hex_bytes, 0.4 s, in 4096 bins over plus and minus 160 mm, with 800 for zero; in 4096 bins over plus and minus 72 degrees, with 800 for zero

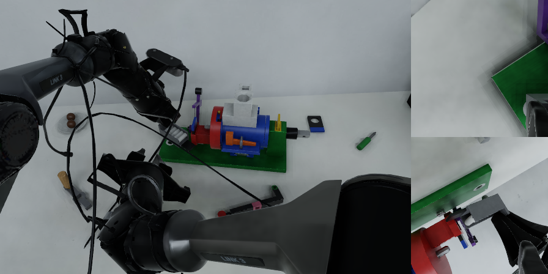R -123 443 380, -11 42 90, -86 -50 13, 19. L -109 479 519, 25 92 31, 75 2 -67, 4. Camera 547, -4 72 69, 100 5 0

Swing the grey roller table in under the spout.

800800800800800800CDA804804804800800800FFF
